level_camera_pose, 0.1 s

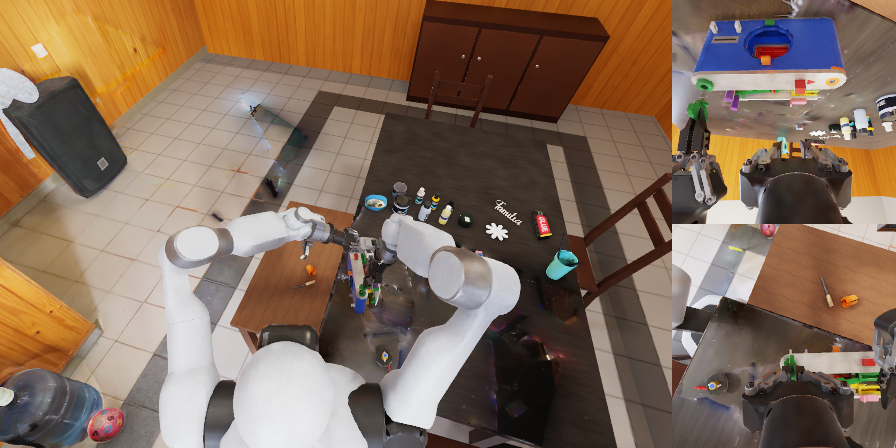R 117 984 537, -25 97 -2, -10 0 100, 7. L 146 951 674, 86 51 8, -10 2 99, 28. Camera 1162, 2 77 63, 100 -2 0
R529746384475597498490500600007 L537738419586551508490502599028

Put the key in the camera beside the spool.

R529746384474597498490500599000 L536738419586551508490502599030
